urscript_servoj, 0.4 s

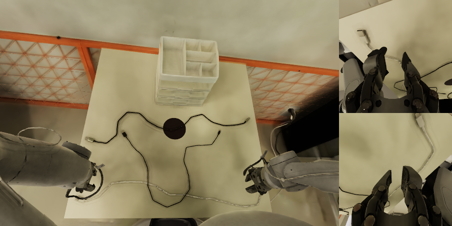R joints 11 -35 -42 -125 134 29 -53, 245 -215 60, -1 0 -100, -92 -39 1, 19. L joints -44 -43 98 -117 -122 12 10, 235 390 60, 0 -1 -100, 97 -24 0, 27. Camera 125 211 863, 44 -11 -89, 2 -99 14
servoj([0.1883, -0.6068, -0.7352, -2.1762, 2.3428, 0.5025, -0.9281]) # right
rq_move(214) # right
servoj([-0.7600, -0.7514, 1.7077, -2.0496, -2.1250, 0.2039, 0.1678]) # left
rq_move(198) # left

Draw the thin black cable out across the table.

servoj([0.1738, -0.7132, -0.6470, -2.0309, 2.3210, 0.6572, -0.8555]) # right
servoj([-0.7060, -0.8429, 1.5896, -1.9723, -2.0926, 0.2746, 0.1142]) # left
rq_move(197) # left
